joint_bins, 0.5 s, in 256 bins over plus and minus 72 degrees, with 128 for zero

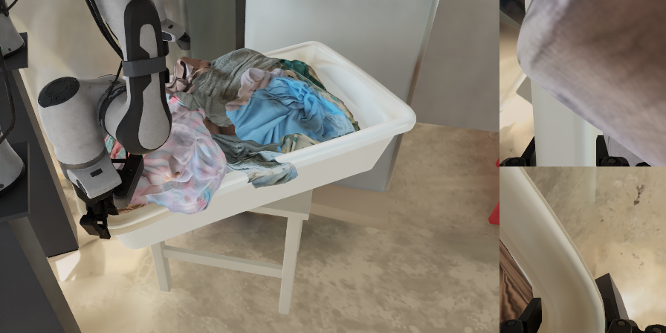R joints -4 39 -7 -151 146 166 -129, 203 -389 180, 4 4 -100, -47 -88 -6, 53. L joints 0 43 -14 -130 55 168 -69, 435 128 192, 1 0 -100, 7 -100 0, 47. Camera 250 -1094 901, 28 70 -65, 93 -36 1

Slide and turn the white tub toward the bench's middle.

126 126 129 127 126 129 129 210 129 127 127 127 128 127 128 193
